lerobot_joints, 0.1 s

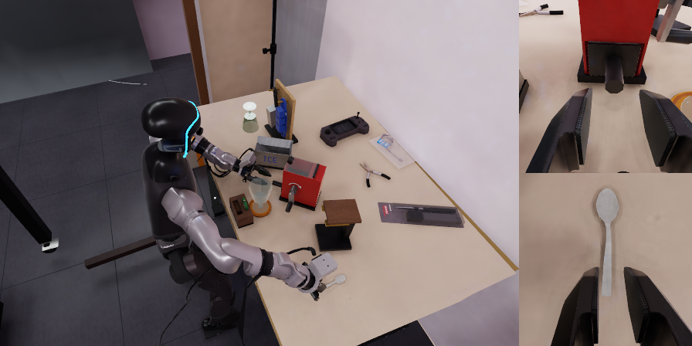R joints -61 -85 79 31 85 23 18, 319 -385 42, 58 -5 -81, 10 -98 14, 21. L joints -33 50 -57 -2 -48 -13 6, 315 40 45, 72 -66 -21, -67 -74 1, 38. Camera 29 -636 965, 23 60 -77, 93 -36 0
{"right_j1.pos": -60.8, "right_j2.pos": -85.1, "right_j3.pos": 79.2, "right_j4.pos": 31.2, "right_j5.pos": 85.0, "right_j6.pos": 23.1, "right_j7.pos": 18.1, "right_grip.pos": 26, "left_j1.pos": -32.9, "left_j2.pos": 50.2, "left_j3.pos": -57.0, "left_j4.pos": -1.7, "left_j5.pos": -47.9, "left_j6.pos": -13.3, "left_j7.pos": 5.8, "left_grip.pos": 47}

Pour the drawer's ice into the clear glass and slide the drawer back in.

{"right_j1.pos": -60.8, "right_j2.pos": -85.1, "right_j3.pos": 79.2, "right_j4.pos": 31.2, "right_j5.pos": 85.0, "right_j6.pos": 23.1, "right_j7.pos": 18.1, "right_grip.pos": 24, "left_j1.pos": -36.1, "left_j2.pos": 45.7, "left_j3.pos": -57.3, "left_j4.pos": 3.3, "left_j5.pos": -47.9, "left_j6.pos": -12.1, "left_j7.pos": 5.1, "left_grip.pos": 46}
